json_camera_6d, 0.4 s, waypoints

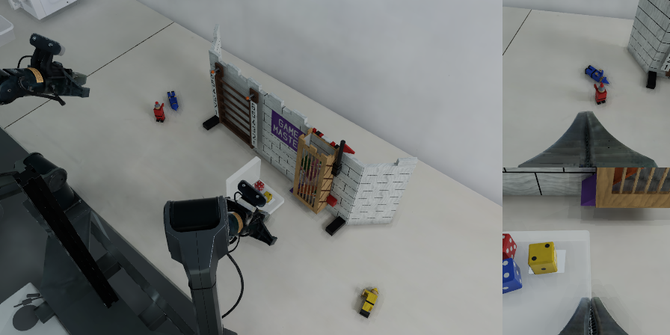R 33 123 1154, 55 -4 83, 70 56 -44, 2. L -399 -207 1072, 39 -22 89, 88 38 -29, 0. Camera 1010, -1 -61 -79
{"right": {"position": [0.033, 0.123, 1.154], "rotation": [0.447, -0.828, -0.338, 0.704, 0.559, -0.438], "gripper": 0.002}, "left": {"position": [-0.399, -0.207, 1.072], "rotation": [0.273, -0.900, -0.339, 0.878, 0.377, -0.294], "gripper": 0.000}}

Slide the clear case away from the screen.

{"right": {"position": [0.016, 0.143, 1.140], "rotation": [0.466, -0.819, -0.335, 0.685, 0.574, -0.450], "gripper": 0.000}, "left": {"position": [-0.399, -0.207, 1.072], "rotation": [0.273, -0.900, -0.341, 0.877, 0.378, -0.296], "gripper": 0.000}}
